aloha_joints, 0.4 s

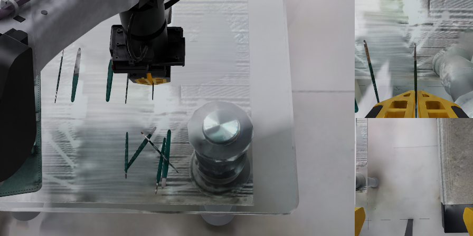R joints -13 77 98 -83 -6 -10, 279 -357 306, 49 0 -87, -3 -100 -1, 94. L joints -29 136 114 -69 0 -30, 400 91 19, -1 1 -100, 2 -100 -1, 1. Camera -5 1 696, 44 7 -89, 3 -100 -6
[-0.503, 2.370, 1.982, -1.197, 0.002, -0.521, 0.01, -0.235, 1.350, 1.717, -1.445, -0.109, -0.177, 1.00]

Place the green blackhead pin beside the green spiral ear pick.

[-0.502, 2.374, 1.966, -1.177, 0.014, -0.503, 0.00, -0.235, 1.350, 1.717, -1.445, -0.109, -0.177, 1.00]
